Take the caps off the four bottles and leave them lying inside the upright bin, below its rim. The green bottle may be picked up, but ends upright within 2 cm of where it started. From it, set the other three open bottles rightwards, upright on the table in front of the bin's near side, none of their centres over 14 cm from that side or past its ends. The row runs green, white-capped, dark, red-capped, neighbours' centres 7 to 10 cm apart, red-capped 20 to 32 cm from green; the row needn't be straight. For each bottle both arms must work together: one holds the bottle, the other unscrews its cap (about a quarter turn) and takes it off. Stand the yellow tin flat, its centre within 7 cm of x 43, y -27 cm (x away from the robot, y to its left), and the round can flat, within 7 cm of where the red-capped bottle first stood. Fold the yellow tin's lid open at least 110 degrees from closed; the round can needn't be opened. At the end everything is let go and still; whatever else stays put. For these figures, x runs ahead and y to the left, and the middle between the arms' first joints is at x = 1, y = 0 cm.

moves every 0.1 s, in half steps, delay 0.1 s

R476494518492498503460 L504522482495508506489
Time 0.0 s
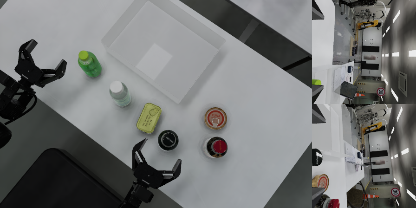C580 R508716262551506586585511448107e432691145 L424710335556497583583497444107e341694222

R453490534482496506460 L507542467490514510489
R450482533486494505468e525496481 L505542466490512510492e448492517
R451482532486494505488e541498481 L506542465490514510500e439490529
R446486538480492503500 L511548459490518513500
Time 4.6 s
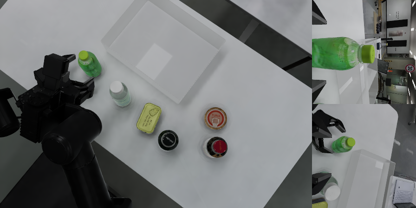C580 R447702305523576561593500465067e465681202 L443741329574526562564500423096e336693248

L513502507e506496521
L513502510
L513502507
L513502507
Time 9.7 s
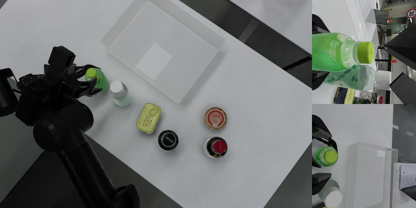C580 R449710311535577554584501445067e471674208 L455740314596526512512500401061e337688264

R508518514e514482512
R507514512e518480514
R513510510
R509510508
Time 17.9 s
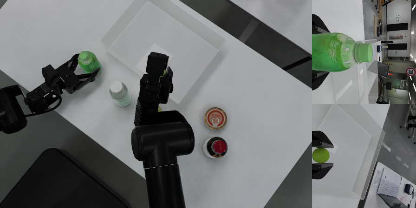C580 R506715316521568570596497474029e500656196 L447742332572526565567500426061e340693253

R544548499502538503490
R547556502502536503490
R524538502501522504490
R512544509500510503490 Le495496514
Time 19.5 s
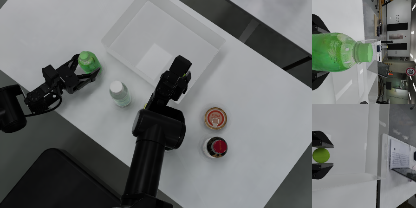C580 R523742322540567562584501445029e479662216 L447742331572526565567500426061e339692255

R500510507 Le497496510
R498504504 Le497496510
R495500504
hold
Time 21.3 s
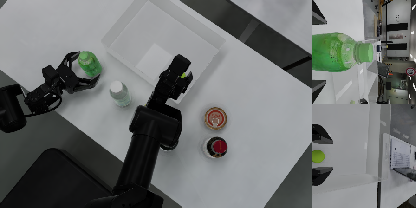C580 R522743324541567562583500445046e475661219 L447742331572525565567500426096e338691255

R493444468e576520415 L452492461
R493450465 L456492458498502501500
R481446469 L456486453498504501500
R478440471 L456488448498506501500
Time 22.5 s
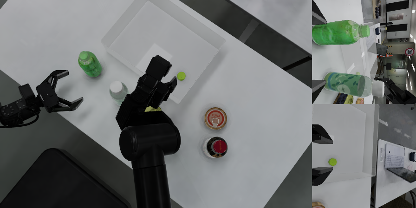C580 R506714311540569560583499444046e494664195 L439735310585526546548500412096e318685254

R463470488498498501500 L514496489500514500500
R459482486497498502500 L516498488500514500500
R446480478495500504500 L519498483500520500500
R431476479496498505500 L523496480500522500500
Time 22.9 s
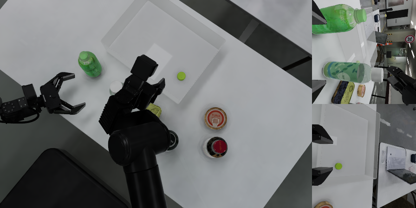C580 R497707307540571558583499444046e494665194 L443735305590526534536499407096e319684257

R452484486 L516496491500514500500
R452492486500498503500 L523500490500514500500
R439496479497498502500 L533504485500520500500
R429496479495498504500e473526501 L539502485502520499500
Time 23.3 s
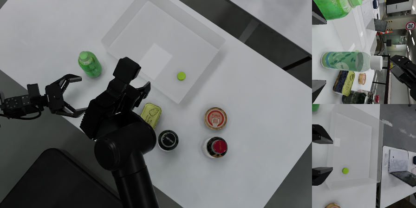C580 R487704304538573557583499445046e492667194 L447735302594526522523499403096e321684260

R446498486e478522501 L528500491502514499500
R454502490499498506500 L529504498500506500500
R462504486498498504500 L530510503
R465506487 L528510501
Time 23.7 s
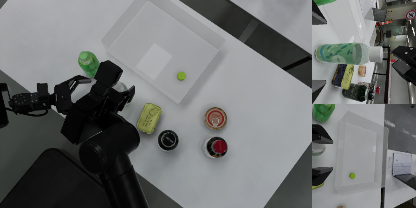C580 R477703301537575555584500445046e489671194 L454735300596526514514499401096e327686262

R470504490 L521508501500502500500
R477504493497500502500 L518506501
R480504493 L515504503
R482502496 L514504502
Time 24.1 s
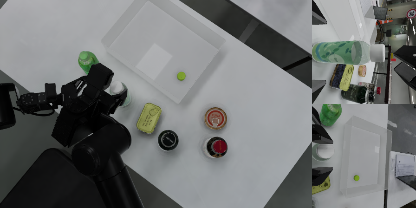C580 R472704299536576554584499445046e487672194 L458737300596526513514499401096e331687263

R482504493e507494500 L514504502500502500500
R482504493e510492500 L514504502
R491500494 L511504502
R495498496 L506502501
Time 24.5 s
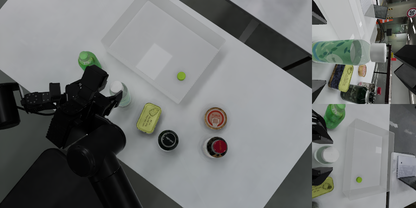C580 R469704298536576554584500445046e487672194 L461738300596526512513499401096e334688263

R497500500
hold
hold
R506516511498498501521 L518504504
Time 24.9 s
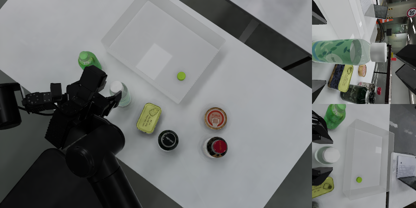C580 R468704298536576554584500445046e487672194 L461738300596526512513499401096e335688263

R513532523498498501521 L535510506
R518536524500500500513 L541508504
R513530520 L536506505
R509524516 L531506504
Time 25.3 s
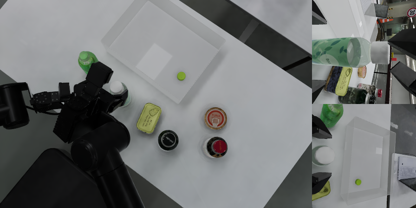C580 R471710302535576554584500446066e487671196 L467740301596526512513499401096e341689263

R506514511 L520504503
R501506504 L514504502
Re508490504 L514504502
Re511488504 L517502502
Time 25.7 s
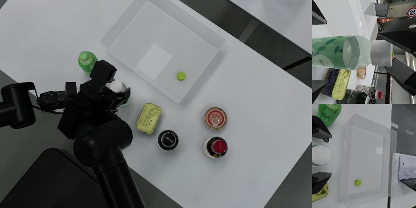C580 R472712304535577554584500446066e487671197 L471741302596526512513499401096e346690263

R506500501 L517502502
R504500499 L516504501
L516504501
L510502500
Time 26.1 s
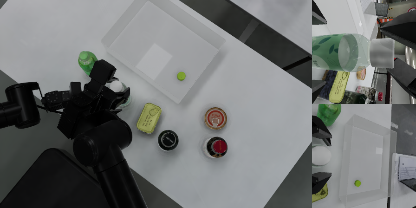C580 R472712304535576554584500446066e488670197 L474742302596526512513499401096e349690263

L504500502
hold
hold
hold
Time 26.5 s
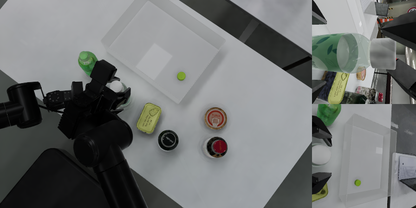C580 R472712304535576554584500446066e488670197 L475742302596526512513499401096e350690263

hold
R498500501500500500460 L502498499502502499460
R498500501500500500460 L500500500502502499460
R500500500500500500460 L500500500500500500460
R500500500500500500464 L500500500500500500460
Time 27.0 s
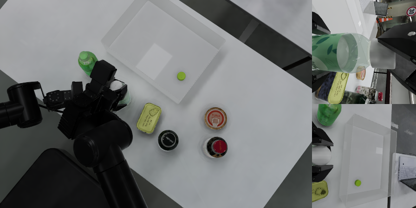C580 R472712304535576554584500446037e488670197 L475742302596526512512500401062e351690263

R500500500498500501464 L500500500500500500460
R500500500500500500464 L500500500500500500460
L500500500500500500460
R498498501500484500490
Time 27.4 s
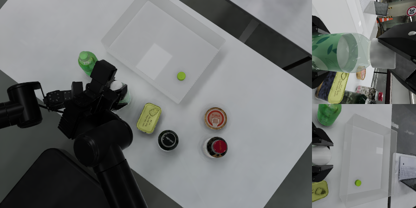C580 R472712304535577554584500446037e489669197 L475742302596526512512500401058e351690263

R497498502500466500490
R498500501500460500490
R499498498500462500490
R499498498499462498490
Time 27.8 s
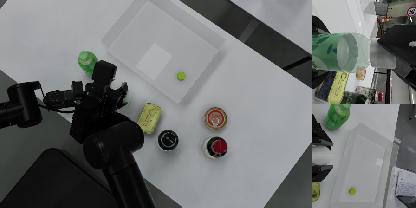C580 R472712304523576560593501463037e493666195 L475742302596526512512500401058e351690263

R499498498499460498490
R499498498500462500490
R499498498500462500490
R499500498499462498490
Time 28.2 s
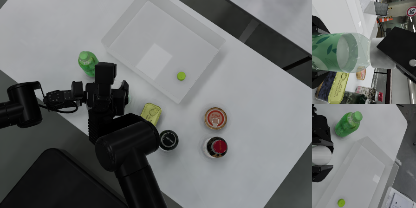C580 R471712304503576565600501495037e499658194 L475742302596526512512500401058e351690263

R499498498499462498490
R499498498499462498490 Le497496512
R499498498500462500490 Le497494512
R499498498500462500490
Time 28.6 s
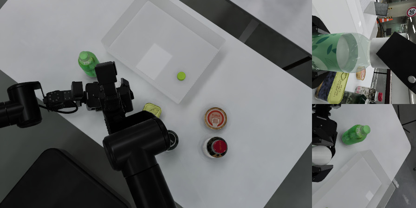C580 R470712304484577562597500524037e503651194 L475742302596526512512499401058e350690264

R499498498500462500490
R499498498500462500490
R499498498499462498490
R499500498499462498490e500486513
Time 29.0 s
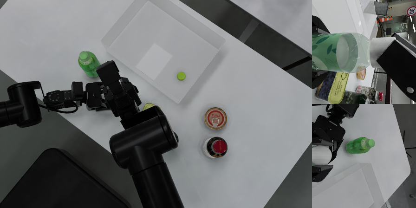C580 R469712304467576555586501551037e506645196 L475742302596526511512500401058e350689265

R498500501500462500490e497492512
R497498500501464502490
R497494500502464499490
R497494500500462500490
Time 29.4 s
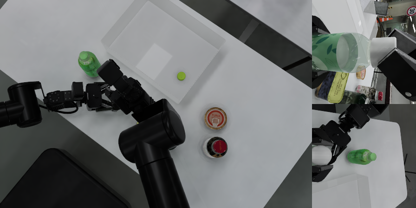C580 R469712303452576543568501573037e505643199 L475742302596526511512500401058e351689265

R498494501500462500490
R498496501500462500490
R498494501500462500490
R498488501500480500490
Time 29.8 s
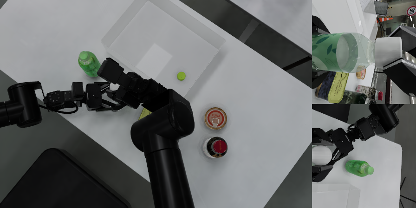C580 R468711302441576528544501590037e503641204 L475742302596526511512500401058e351689265

R498480504
R500472503
R500472503
R500474503 Le497496510
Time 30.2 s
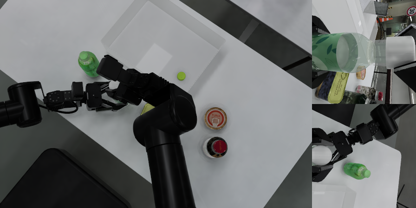C580 R468708303440576524539501592037e502640206 L475742302596526511512500401058e350689265

R500478500 Le497496510
R501480502
R504482502
R503482500
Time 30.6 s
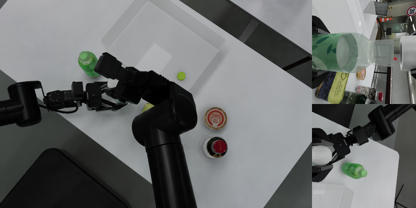C580 R468705303440576524539501592037e503638205 L475742302596526511512500401058e350689266

R503484500
R504490502
R502494503
R501496502
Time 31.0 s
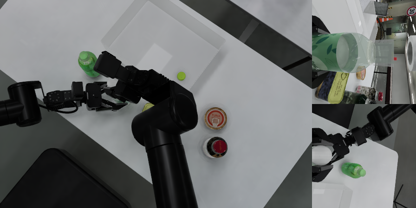C580 R468702303440576524539501592037e504637205 L475742302596526511512500401058e350689266

R503496500
R503496500
R503496500
hold
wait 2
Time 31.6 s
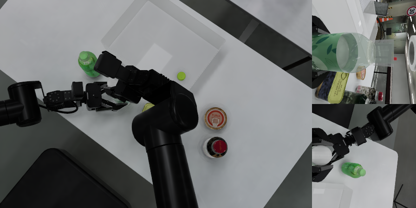C580 R468702303440576525539501592037e504637204 L475742302596526511512500401058e350689266

hold
R512500506502512499490
R524500512504526499490
R533500513504534502490
R534504512505538504490
R534504512505538504490
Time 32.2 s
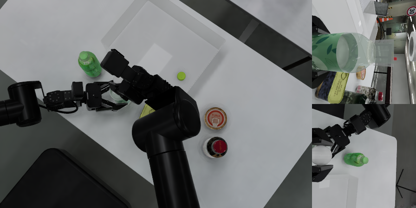C580 R473701306447575539557498582037e506637201 L475742302596526511512500401058e350689266

R533504510502536503490
R533504510504536502490 L494482505500490500490
R531504511504536502490 L489464508500482500490
R533506510502538503490 L486470511500474497490
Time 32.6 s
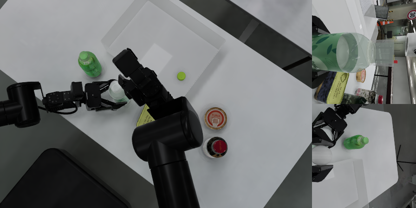C580 R481701309459573555578496563037e507639196 L474741303595527517517500401058e348689265

R531504511505538504490 L483486518500468497490
R531504511505536504490e495534484 L482500516498466501490
R533508510504536505490 L483496518499464498490
R527508512504538505490 L486492518500466497490
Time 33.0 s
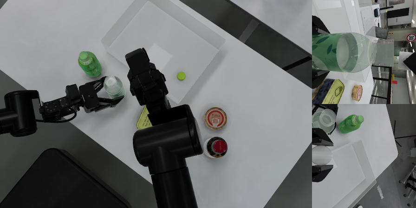C580 R489701313476570568592495538037e507644193 L470739308588527539541500409058e345691261

R524508512505536504490 L483496518499466498490
R525510513505536504490 L485494519499464498490
R527518512504536505490 L485496519500464497490
R527530512504536505490 L486496518502466499490
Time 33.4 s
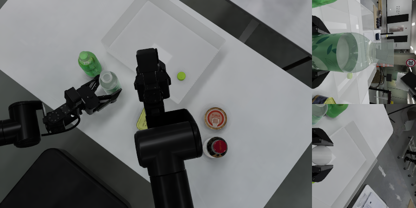C580 R497701316495566575599496510037e505650193 L466738313574526561564500423058e347693254

R528540514505538504490 L483498521500466500490e526504488
R527556512504538505490 L491514514499476498490e527500499
R524568512504536505490 L500528507500490497490
R521574511504532505490 L502518503
